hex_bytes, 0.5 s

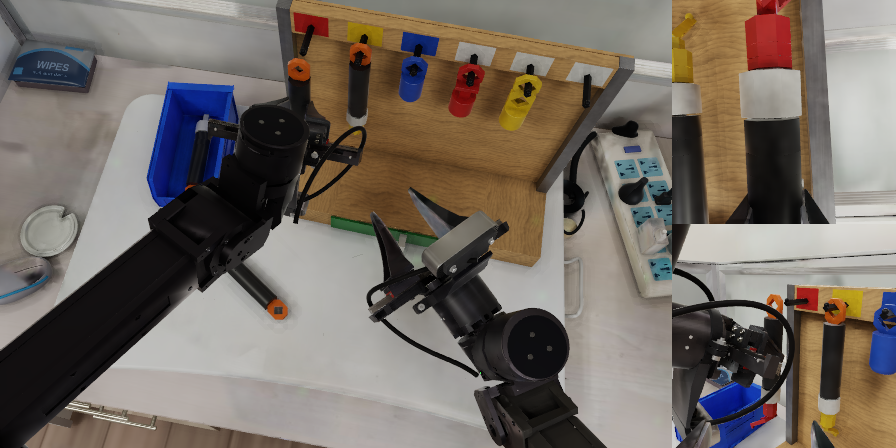R 65 558 267, -56 -18 81, 82 2 57, 48. L -43 579 415, 19 40 90, -98 -3 21, 24. Camera 817, 0 91 41, 100 0 0

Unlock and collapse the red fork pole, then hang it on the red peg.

8008008008008008007217D580385E800800800FFF
